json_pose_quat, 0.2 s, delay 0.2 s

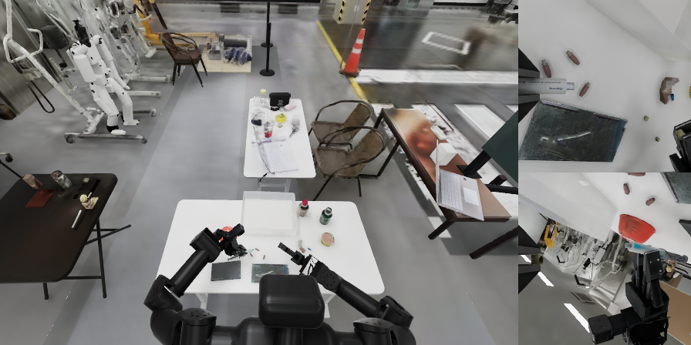R 457 -38 157, 59 81 -1, -35 26 90, 10. L 445 158 88, 3 -65 -76, -93 -30 21, 17. Camera -51 77 1263, 68 1 -74, 4 -100 2
{"right": {"position": [0.457, -0.038, 0.157], "rotation": [0.364, 0.061, 0.707, 0.604], "gripper": 0.010}, "left": {"position": [0.445, 0.158, 0.088], "rotation": [0.277, 0.779, -0.523, 0.208], "gripper": 0.017}}

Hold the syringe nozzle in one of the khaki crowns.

{"right": {"position": [0.456, -0.038, 0.157], "rotation": [0.364, 0.061, 0.707, 0.603], "gripper": 0.000}, "left": {"position": [0.469, 0.247, 0.048], "rotation": [0.142, 0.733, -0.645, 0.163], "gripper": 0.000}}
